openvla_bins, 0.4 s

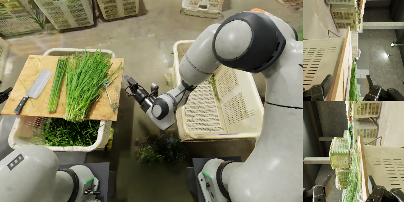R -140 -117 795, -64 -68 35, 3 44 90, 67. L -800 -85 767, 63 -68 38, 5 -45 -89, 66. Camera 711, 2 -40 -92

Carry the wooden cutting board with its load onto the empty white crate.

126 132 137 124 131 131 192 127 132 137 133 129 124 192
